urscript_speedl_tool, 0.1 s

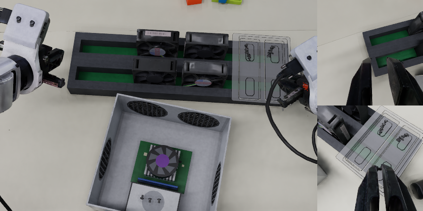R 217 616 272, -38 73 57, 83 0 55, 6. L -172 568 303, 26 69 68, 94 -1 -34, 17. Camera 721, 0 94 34, 100 0 0

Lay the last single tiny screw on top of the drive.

speedl(in_tool([0.005, -0.109, -0.041, 0.48, -0.04, -0.56]), a=5) # right
rq_move(255) # right
speedl(in_tool([0.000, 0.000, 0.000, 0.00, 0.00, 0.00]), a=5) # left
rq_move(200) # left
